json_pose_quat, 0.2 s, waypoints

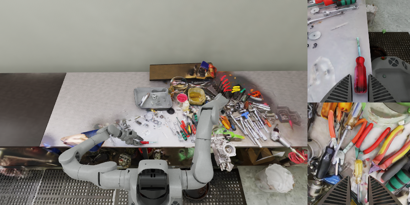R 628 -472 92, 28 1 -96, -70 69 -20, 36. L 365 112 23, 0 -64 -77, -100 0 0, 34. Camera -126 -15 1429, 53 2 -84, 1 -100 -2
{"right": {"position": [0.628, -0.472, 0.092], "rotation": [0.133, -0.392, 0.909, -0.054], "gripper": 0.036}, "left": {"position": [0.365, 0.112, 0.023], "rotation": [0.241, 0.666, -0.663, 0.242], "gripper": 0.034}}

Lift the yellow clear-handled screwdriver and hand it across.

{"right": {"position": [0.628, -0.476, 0.086], "rotation": [0.133, -0.384, 0.912, -0.054], "gripper": 0.037}, "left": {"position": [0.363, 0.112, 0.022], "rotation": [0.241, 0.666, -0.663, 0.241], "gripper": 0.040}}
